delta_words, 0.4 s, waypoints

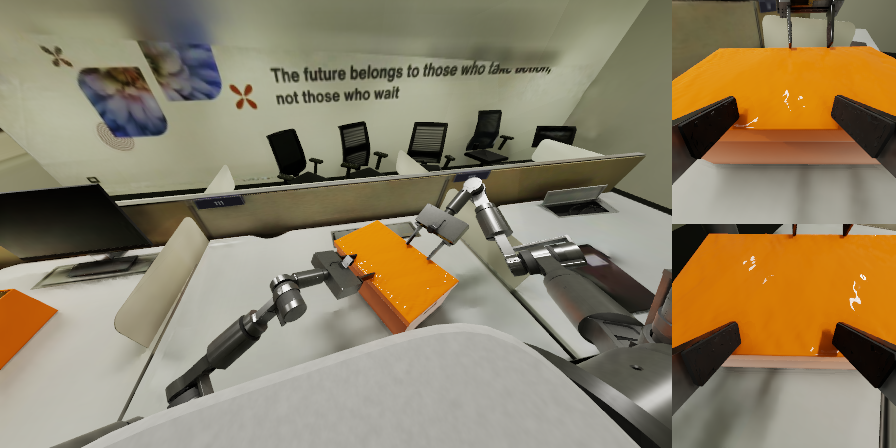R 319 568 508, -61 67 -42, -56 0 83, 92. L 85 569 431, 75 43 50, 55 0 -83, 93. Base. Head -14 40. Camera 756, -1 65 76, 100 2 0

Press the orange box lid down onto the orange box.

R right 10 up 7 away 7 tipaway 0 open 1 L left 10 up 7 near 7 tipaway 0 open 1 B500500500 E500499
